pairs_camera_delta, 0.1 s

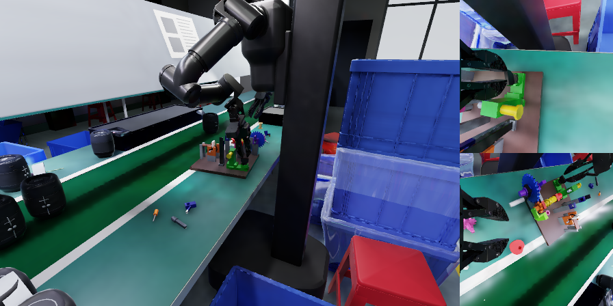R 144 -229 1448, -44 90 -3, -64 -29 71, 36. L 73 4 1123, 20 83 53, -94 1 33, 17. Camera 533, 0 -92 -38

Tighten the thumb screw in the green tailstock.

R: position x=+0 y=+0 z=+0 rotation rx=+0.0 ry=-0.1 rz=-0.1 grip=+1 | L: position x=-2 y=+3 z=+0 rotation rx=-3.9 ry=-17.3 rz=-10.5 grip=+1
